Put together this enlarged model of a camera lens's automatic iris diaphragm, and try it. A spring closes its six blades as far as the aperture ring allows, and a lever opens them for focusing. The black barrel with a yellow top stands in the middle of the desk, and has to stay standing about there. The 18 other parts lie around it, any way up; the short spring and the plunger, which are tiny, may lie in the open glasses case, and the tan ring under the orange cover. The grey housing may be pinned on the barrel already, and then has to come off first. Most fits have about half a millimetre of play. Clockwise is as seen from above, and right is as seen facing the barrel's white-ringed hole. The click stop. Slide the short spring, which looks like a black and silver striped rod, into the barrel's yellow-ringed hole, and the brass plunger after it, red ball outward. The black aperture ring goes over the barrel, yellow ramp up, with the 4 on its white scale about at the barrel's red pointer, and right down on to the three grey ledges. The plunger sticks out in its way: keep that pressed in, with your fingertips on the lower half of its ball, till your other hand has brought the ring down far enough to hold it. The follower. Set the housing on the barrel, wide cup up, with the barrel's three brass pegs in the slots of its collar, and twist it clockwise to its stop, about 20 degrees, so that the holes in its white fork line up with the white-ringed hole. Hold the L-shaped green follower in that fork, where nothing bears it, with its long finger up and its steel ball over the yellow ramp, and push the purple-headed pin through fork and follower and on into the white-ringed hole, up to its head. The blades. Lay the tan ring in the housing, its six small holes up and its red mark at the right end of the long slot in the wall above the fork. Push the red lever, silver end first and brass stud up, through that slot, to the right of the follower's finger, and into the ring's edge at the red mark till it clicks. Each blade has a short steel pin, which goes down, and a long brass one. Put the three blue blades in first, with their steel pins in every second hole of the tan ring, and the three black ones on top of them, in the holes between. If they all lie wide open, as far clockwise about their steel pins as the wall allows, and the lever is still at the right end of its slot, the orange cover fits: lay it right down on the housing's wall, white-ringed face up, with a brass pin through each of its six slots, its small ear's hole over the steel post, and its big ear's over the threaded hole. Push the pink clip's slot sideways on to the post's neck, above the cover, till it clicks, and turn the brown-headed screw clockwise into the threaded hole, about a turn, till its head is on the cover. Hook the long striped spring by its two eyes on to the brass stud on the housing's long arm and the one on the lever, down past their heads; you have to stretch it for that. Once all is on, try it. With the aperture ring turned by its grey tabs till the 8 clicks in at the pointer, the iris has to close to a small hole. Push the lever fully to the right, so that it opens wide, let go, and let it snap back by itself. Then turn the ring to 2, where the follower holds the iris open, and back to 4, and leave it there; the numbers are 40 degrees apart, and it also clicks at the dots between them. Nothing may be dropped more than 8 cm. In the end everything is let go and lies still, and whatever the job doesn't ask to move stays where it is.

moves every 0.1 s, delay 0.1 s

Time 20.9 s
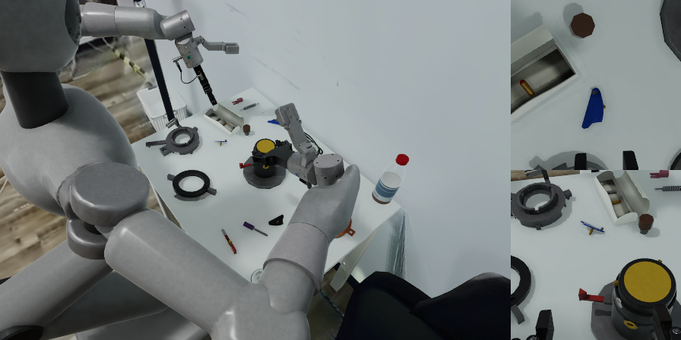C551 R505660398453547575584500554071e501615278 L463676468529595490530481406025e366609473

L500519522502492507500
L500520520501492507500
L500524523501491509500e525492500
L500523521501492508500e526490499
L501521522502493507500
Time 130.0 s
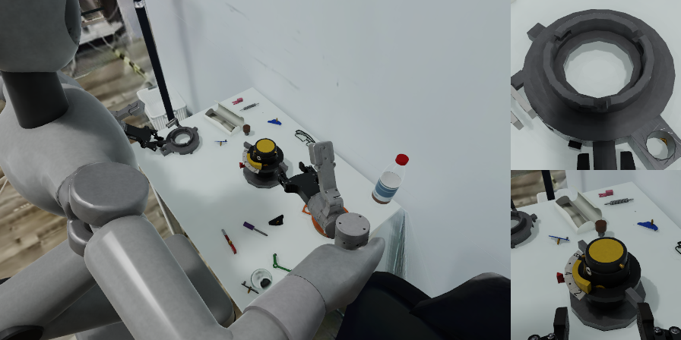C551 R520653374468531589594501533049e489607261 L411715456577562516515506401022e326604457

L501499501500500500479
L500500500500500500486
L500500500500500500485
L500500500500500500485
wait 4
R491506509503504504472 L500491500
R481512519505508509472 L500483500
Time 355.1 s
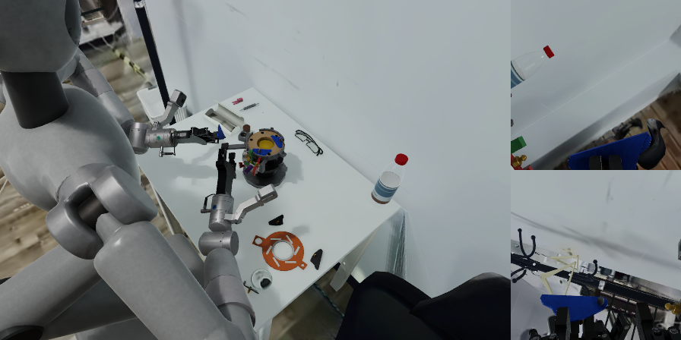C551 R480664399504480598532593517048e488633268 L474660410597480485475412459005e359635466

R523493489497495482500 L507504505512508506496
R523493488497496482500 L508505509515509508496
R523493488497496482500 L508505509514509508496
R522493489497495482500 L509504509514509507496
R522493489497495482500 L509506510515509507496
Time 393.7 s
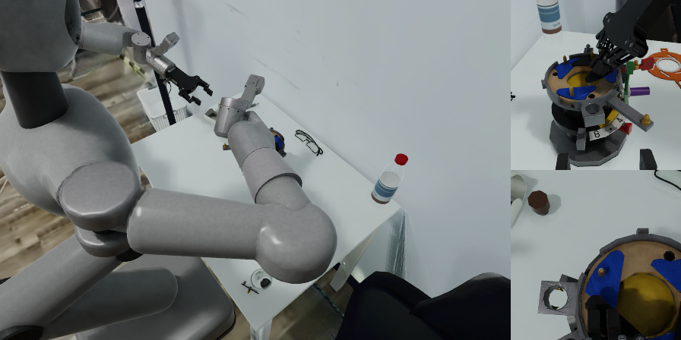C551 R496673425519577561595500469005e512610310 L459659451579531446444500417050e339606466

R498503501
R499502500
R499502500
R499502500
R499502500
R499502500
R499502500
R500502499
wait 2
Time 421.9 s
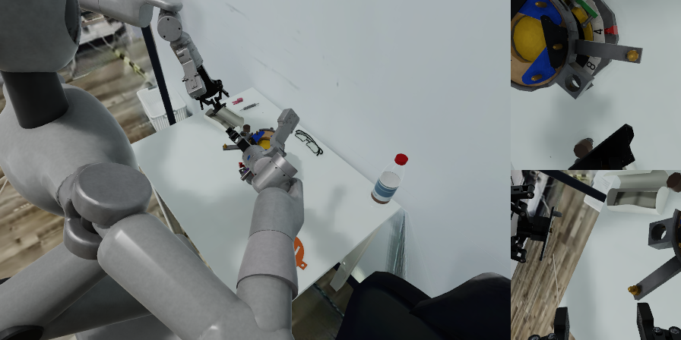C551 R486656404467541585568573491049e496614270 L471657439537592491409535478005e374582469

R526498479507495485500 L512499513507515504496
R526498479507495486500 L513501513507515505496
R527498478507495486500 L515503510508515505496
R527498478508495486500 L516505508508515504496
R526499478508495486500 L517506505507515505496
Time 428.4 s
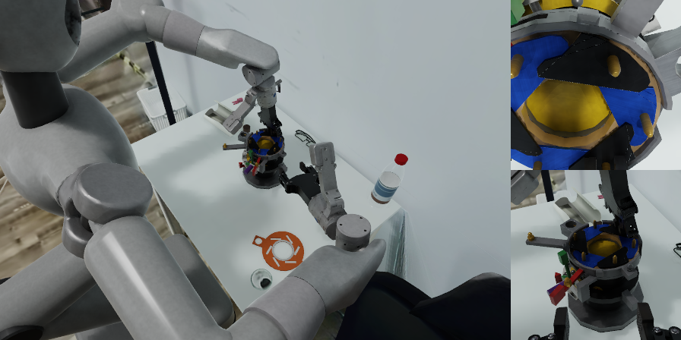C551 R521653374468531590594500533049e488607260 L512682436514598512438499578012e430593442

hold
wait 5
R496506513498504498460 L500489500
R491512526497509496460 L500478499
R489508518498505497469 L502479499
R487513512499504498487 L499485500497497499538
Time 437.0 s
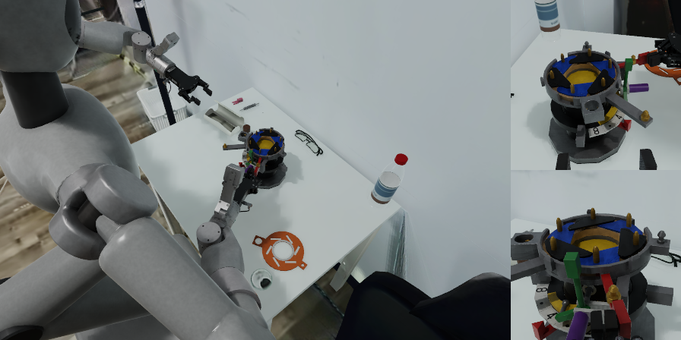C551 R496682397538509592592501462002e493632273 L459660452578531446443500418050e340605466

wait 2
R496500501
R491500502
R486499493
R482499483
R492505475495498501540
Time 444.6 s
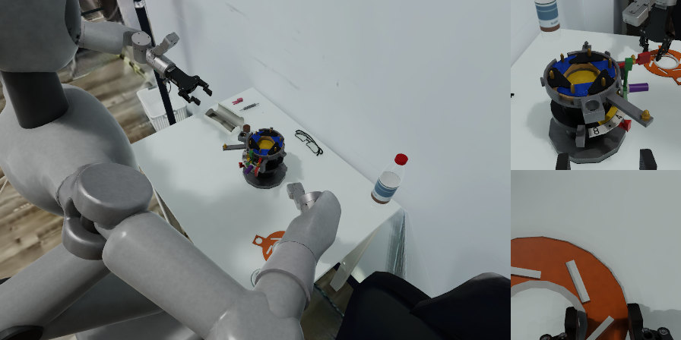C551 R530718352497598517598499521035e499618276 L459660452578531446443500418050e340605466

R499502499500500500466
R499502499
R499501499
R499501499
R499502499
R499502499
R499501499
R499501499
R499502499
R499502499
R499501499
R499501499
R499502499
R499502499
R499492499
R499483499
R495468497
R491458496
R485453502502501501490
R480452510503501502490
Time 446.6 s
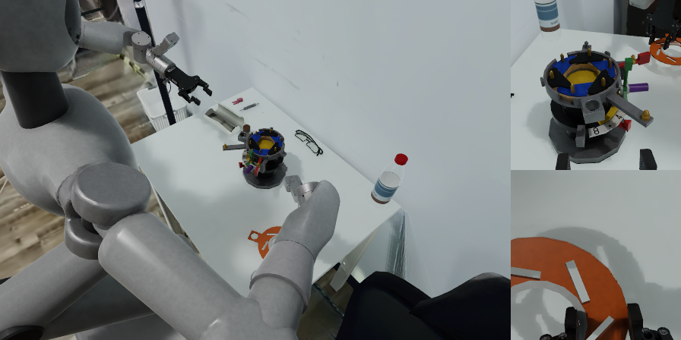C551 R525706351495599516598501521035e498614272 L459660452578531446443500418050e340605466

R480456523504501502490
R483459533504501502490
R484464541504500502490
R485466546503499502490
R488472542
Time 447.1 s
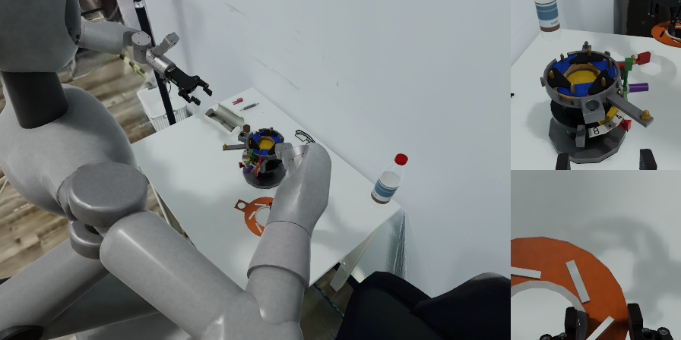C551 R516686364491597521598505518035e500611274 L459660452578531446443500418050e340605466

R492477538502499500490
R493480534
R494481534
R497480534501499500490
R499478534
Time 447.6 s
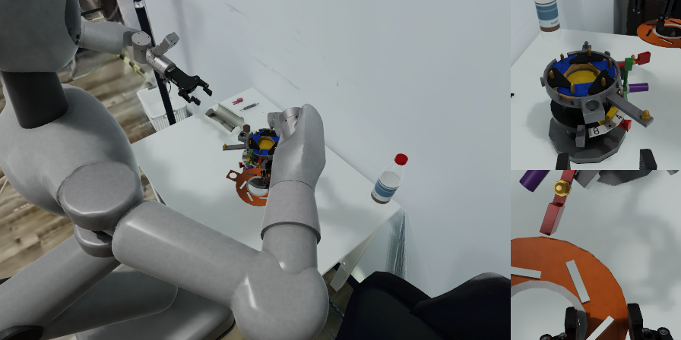C551 R511677382488597522598508519035e507607289 L459660452578531446443500418050e340605466

R499480535500500498490
R499482535499499497490
R500481535500499497490
R499485536499499497490
R501488536499500496490e498476540
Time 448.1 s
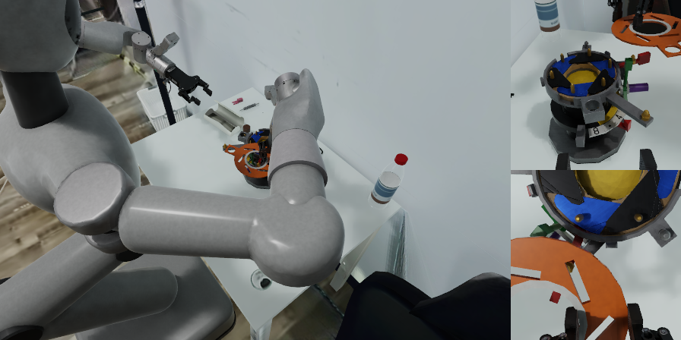C551 R510669399489597521598507519035e510595306 L459660452578531446443500418050e340605466

R500488537499499496490
R505494536499499496490
R505501536498500497490
R505506532e490487540
R501505520499499499490e490484527
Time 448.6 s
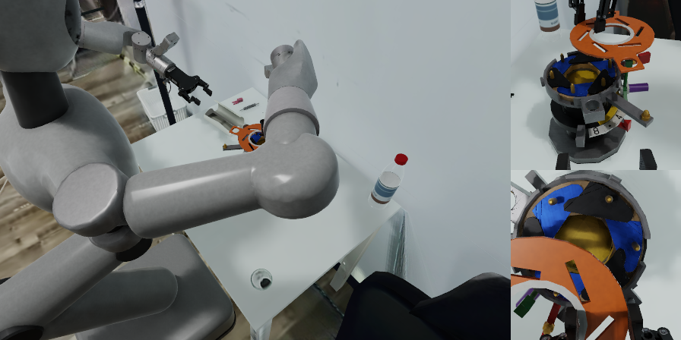C551 R512666417494598519598502518035e509588325 L459660452578531446443500418050e340605466

R507505513499500497490
R508508512
R507512510
R504511507e494493513
R503509505e493489512
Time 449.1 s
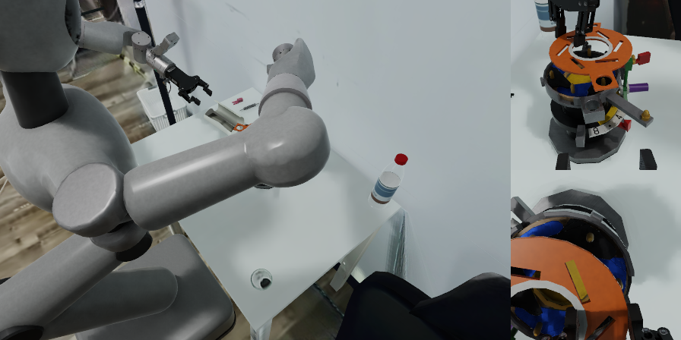C551 R514671423496598518598501518035e506586335 L459660452578531446443500418050e340605466

R507504505
R505503505
R502504504
R501505503e495495508
R501505504500499500490e494493509
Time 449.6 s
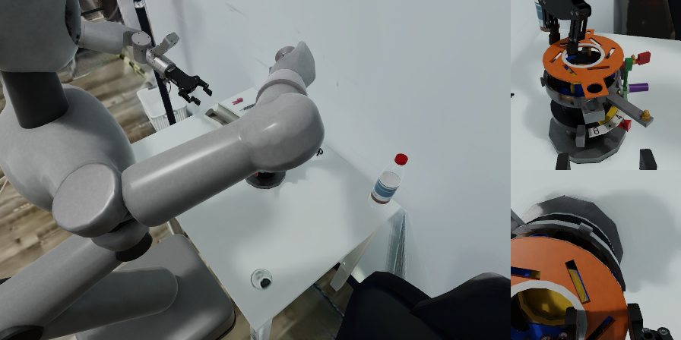C551 R516673425496598518598501518035e504584339 L459660452578531446443500418050e340605466

R503502504
R500500502
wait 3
R499503500
R499505500
R499505500
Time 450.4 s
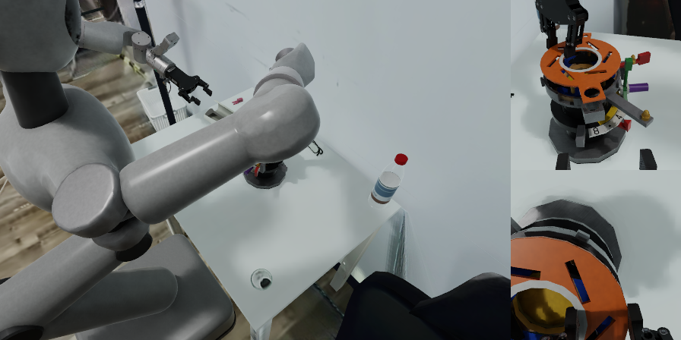C551 R517675426497598518598500519035e502582342 L459660452578531446443500418050e340605466

R500503500
Re498497503
Re498496503
R502499501
R501499501
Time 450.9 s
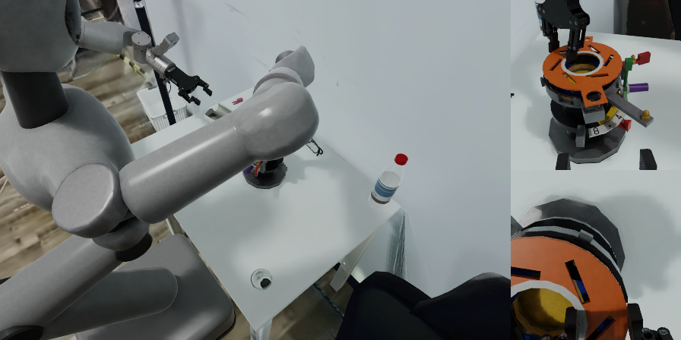C551 R517676426496598517598501519035e502582342 L459660452578531446443500418050e340605466

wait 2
R501500501
R501501501500501499490
R501502501
R499503501
R499503501
R499503501
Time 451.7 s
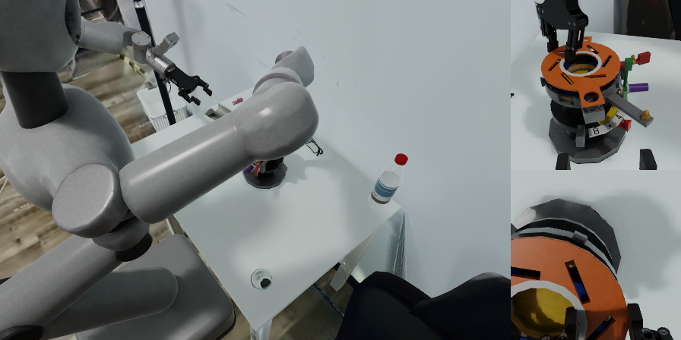C551 R517677426498598517598499518035e502582342 L459660452578531446443500418050e340605466

R500503501
R500503501
R500502501
hold
hold
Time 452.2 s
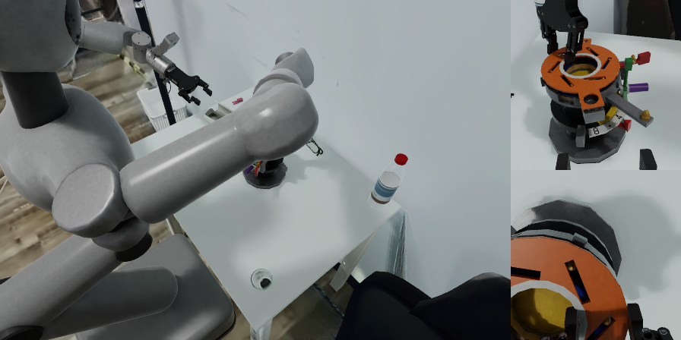C551 R517678426497598517598499518035e502583343 L459660452578531446443500418050e340605466

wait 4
R500501500
R500503500
R500503500
R500503500
R500503501500499500490
R500503501
R500502500
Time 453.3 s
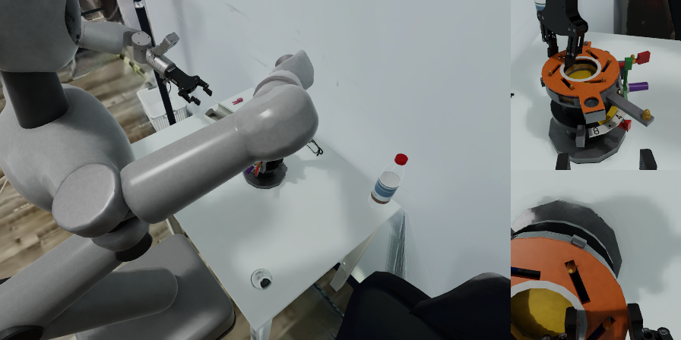C551 R517679427497598517598499519035e502584343 L459660452578531446443500418050e340605466

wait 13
R499501500
R499500499
R499500499
hold
R501500499
hold
R502500500
R501500501
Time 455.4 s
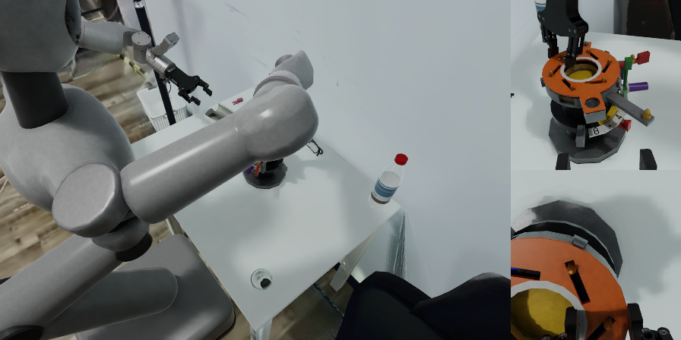C551 R517679427497598517598500519035e502584343 L459660452578531446443500418050e340605466

R501500501
R500501501
R500501502
R499501501
R499501501
R500501500
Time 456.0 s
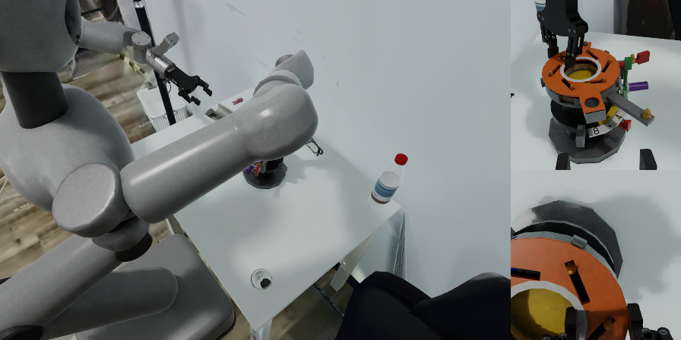C551 R517679427497598517598500519035e502584343 L459660452578531446443500418050e340605466

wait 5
R500498501
R500494501
R500494501
R500495501
R500497500
R500497500
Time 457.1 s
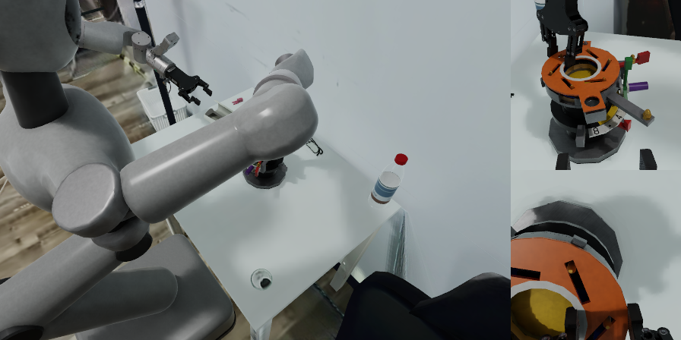C551 R517679427497598517598500519035e502584343 L459660452578531446443500418050e340605466

R501497500
R501497500
R500497500
R500497500
R501497500
R501498501
R501498501
R501497500
R501498500
R500499500
R500500500
R500501500499500499490
R500502500
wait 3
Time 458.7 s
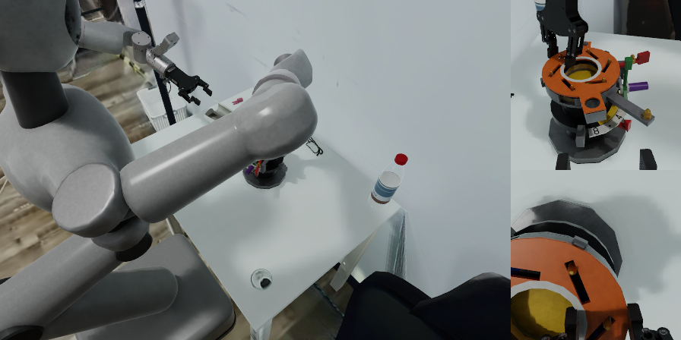C551 R517679427498599517598499519035e502584344 L459660452578531446443500418050e340605466

hold
R501500499
R501499499
R501498499
R501498498
R501498499
R502498500
R501499500
R500499501
R500499501
R499500501
hold
R498500500
hold
R499500499
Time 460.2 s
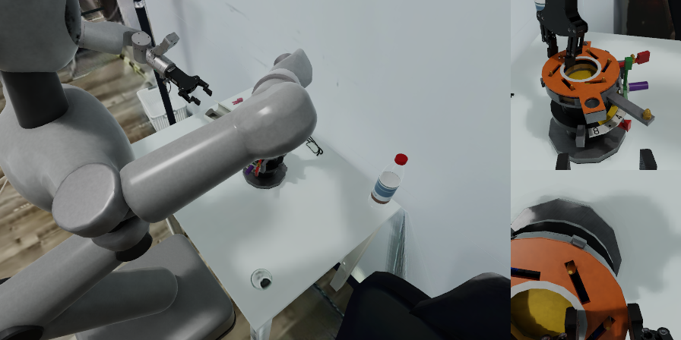C551 R517679427498599516598499519035e502584344 L459660452578531446443500418050e340605466

hold
R501500500
hold
hold
hold
hold
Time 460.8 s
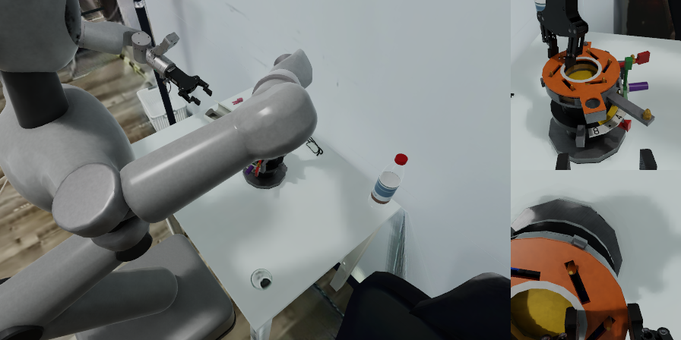C551 R517679427498599516598499519035e502584344 L459660452578531446443500418050e340605466

R500496500
R501492500
R501493500
R501496500
R500498500
R500498500
R500498500
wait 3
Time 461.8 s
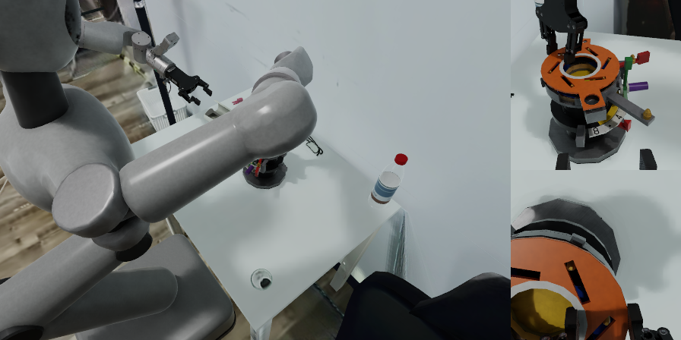C551 R517677427498599516598499519035e502583344 L459660452578531446443500418050e340605466

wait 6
R500501500
R500502500
R499503500
R499504500
R499505500
R499505500
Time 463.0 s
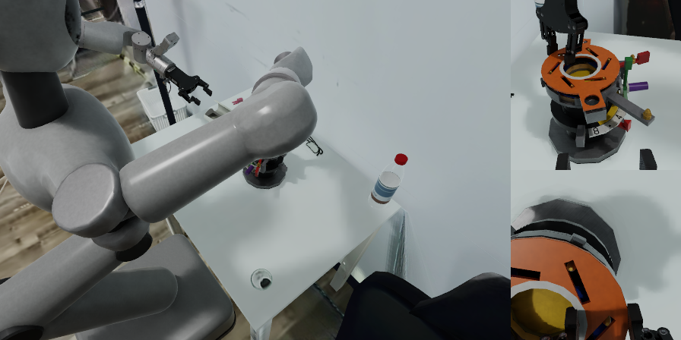C551 R517678427498599516598499519035e502583344 L459660452578531446443500418050e340605466

R499505500
R499505500500499501490
R499504500
R500503499
R500502499
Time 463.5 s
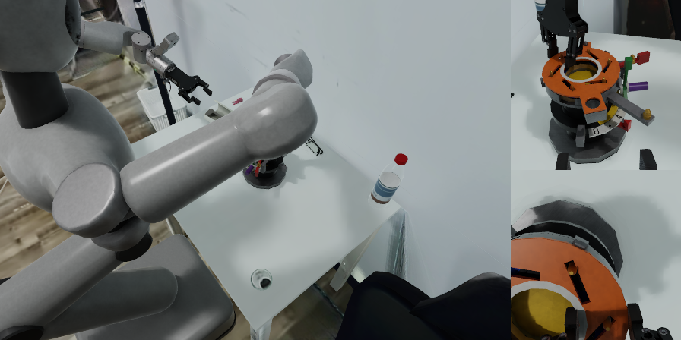C551 R517679427497599517598499520035e502584344 L459660452578531446443500418050e340605466

R500502499
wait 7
R500500501500500500514
R500500500500500500506
hold
hold
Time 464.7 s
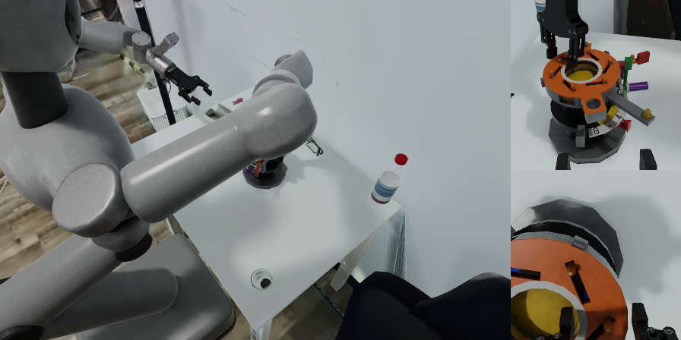C551 R517680427497599516598499520042e502584344 L459660452578531446443500418050e340605466

hold
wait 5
R500488501 L502506507506504499478
R500476501 L504511515513509499478
R502473489507499501509 L505513519515510499486
R502478477514498503509 L507511519515510499500
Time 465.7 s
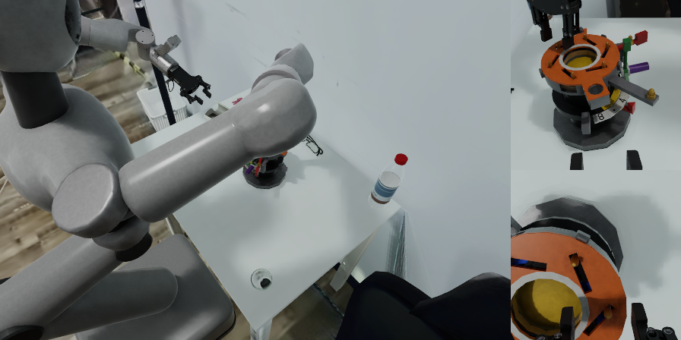C551 R516674426497598518598500521042e502582340 L459663455574537443436510424030e344605468

R505482467517499505506 L507511518515510499500
R504484467518499506500 L507510518516510498500
R504485466518499506500 L507511519516511499500
R505487465518499506500 L507511519515511499500
R504487465518499506500 L508510519515510498500
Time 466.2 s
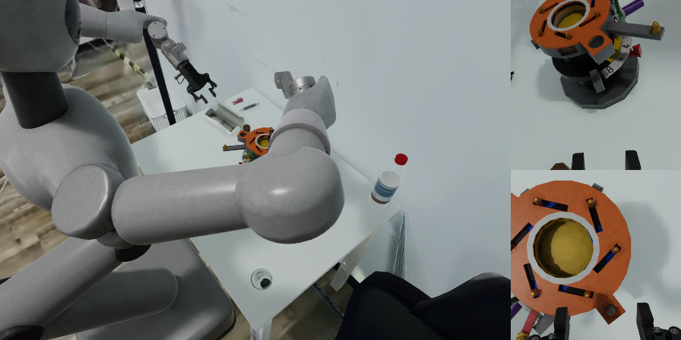C551 R517666411487587547597500525049e507582307 L462670465563553443423530444029e356604472

R504488465518500506500 L507511519515510499500
R503487466518500506500 L506511518515510499500
R504488465517499506500e481531445 L507511518515510498500
R504488466517499506500e479531451 L508511518515510498500
R504490465518500507500 L507511518515511499500
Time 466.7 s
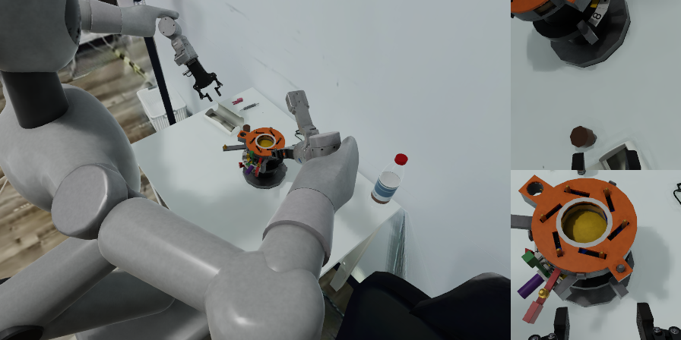C551 R518659395478566572596500530049e501593278 L464677474554567448416545470029e366603473

R503490465518499506500 L507511518515511499500
R505491465517499506500 L507512518515510499500
R506492464516500506500 L507512518514510499500
R506492464516500506500 L506512518514510499500
R504498478509500504500 L506513518515510499500e511507499
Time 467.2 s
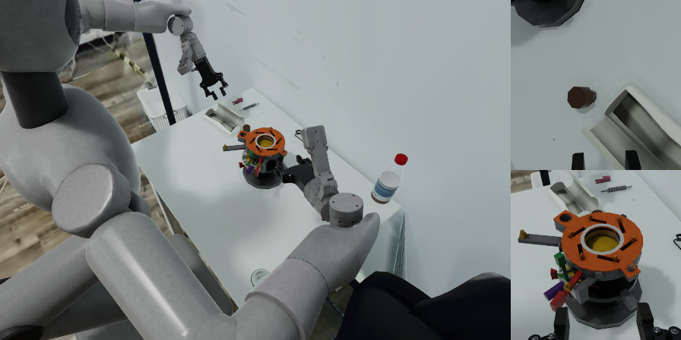C551 R519652378469536588594499533049e491602263 L467684484545579459413550502029e376603473

R503504492 L507512517515510498500e510507499
L508511515514510498500
L507511516514510499500
L508511516514510498500
L507512517514511498500
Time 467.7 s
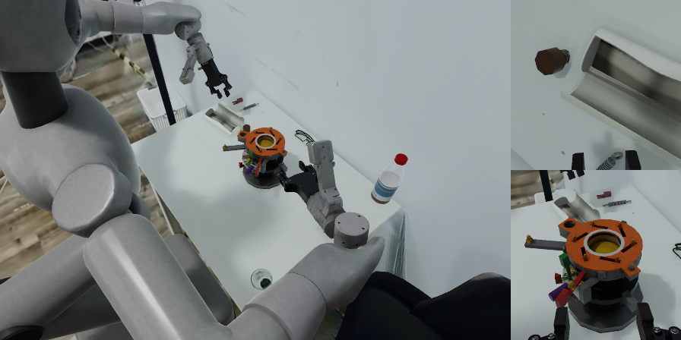C551 R520652374469531590594500533049e489604261 L470691494540588475418547532029e381605473

L507512516514511499500
L507512516514510499500
L507512516514510499500
L507512516514510499500
L507512516514510498500
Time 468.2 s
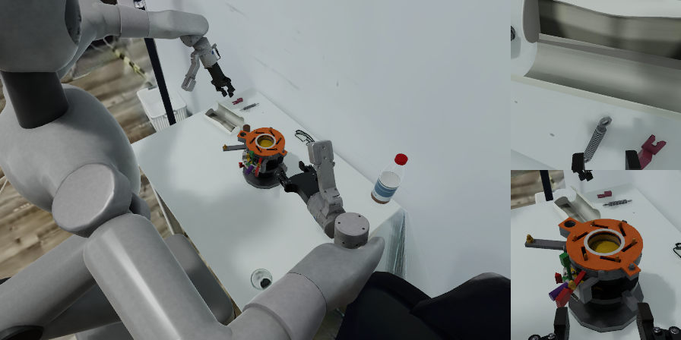C551 R520652374469531590594500533049e489604261 L473697504539592493428535560029e385607472

L505513516515510499500
L503515516515510500500
L505515515514511500500
L503515514513510500500
L502513512511508500500
